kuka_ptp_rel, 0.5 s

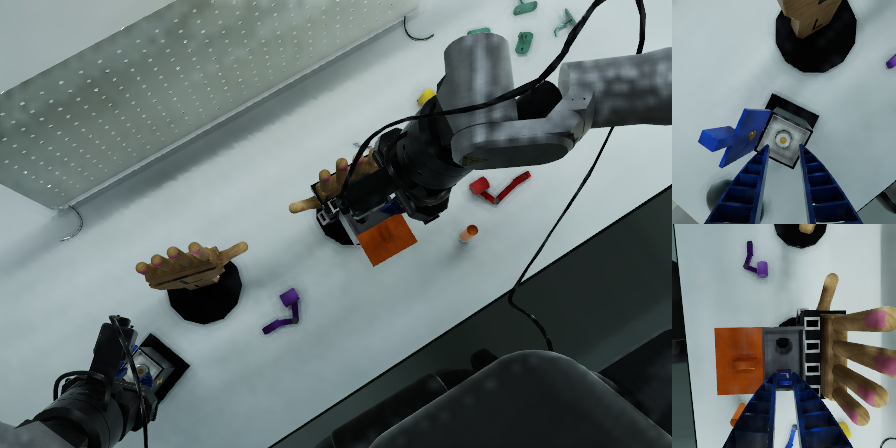R joints -62 -74 60 -119 93 -65 60, 330 -157 191, 5 31 -95, 100 -4 4, 16. L joints -19 82 -40 -122 -117 -54 -94, 312 278 104, 23 -20 -95, -67 -74 -1, 29. Camera 189 9 1055, 17 -10 -98, -53 -85 0

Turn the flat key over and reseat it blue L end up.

R: PTP_REL {A1 0.59, A2 0.52, A3 0.51, A4 0.46, A5 0.90, A6 0.61, A7 -0.14}
R: GRIP(9.6)
L: GRIP(30.5)
